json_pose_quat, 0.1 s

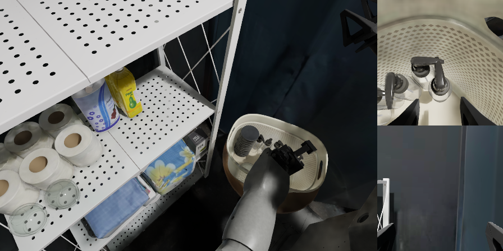R 457 -236 340, 92 2 38, 0 -100 4, 89. L 304 -133 -170, -23 -69 -69, -95 31 0, 40. Camera 340 400 610, 40 -35 -85, -66 -76 1
{"right": {"position": [0.457, -0.236, 0.340], "rotation": [0.012, 0.554, 0.018, 0.832], "gripper": 0.089}, "left": {"position": [0.304, -0.133, -0.170], "rotation": [0.320, 0.538, -0.745, 0.232], "gripper": 0.040}}

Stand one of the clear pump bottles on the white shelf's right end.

{"left": {"position": [0.302, -0.134, -0.171], "rotation": [0.321, 0.539, -0.743, 0.231]}}
